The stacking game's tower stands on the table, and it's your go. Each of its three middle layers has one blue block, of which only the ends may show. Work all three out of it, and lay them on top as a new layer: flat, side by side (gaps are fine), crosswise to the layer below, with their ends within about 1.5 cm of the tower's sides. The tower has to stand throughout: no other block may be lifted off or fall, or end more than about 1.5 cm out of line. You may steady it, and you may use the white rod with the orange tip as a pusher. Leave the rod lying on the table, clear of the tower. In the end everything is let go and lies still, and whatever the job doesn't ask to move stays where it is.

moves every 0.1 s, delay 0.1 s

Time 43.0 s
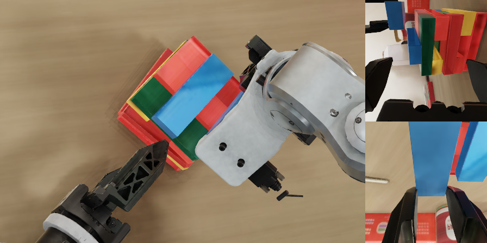C571 R567647283519596520425501566027e590579249 L541655268564522574486598484081e483639197

R497509504
R498511502
R499510502
R500509501
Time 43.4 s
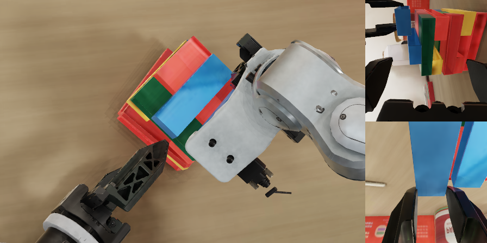C571 R565650283519596520426501567027e588581250 L541655268564522574486598484081e483639197

R501506501500501499514
R502504501500501499506
R503503500
R503503500
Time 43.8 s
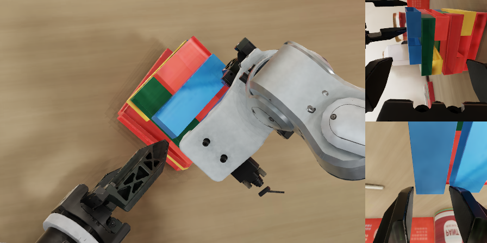C571 R565650284519596520427500568034e588581251 L541655268564522574486598484081e483639197

R503503499
R503503499
R502502499
R501497500
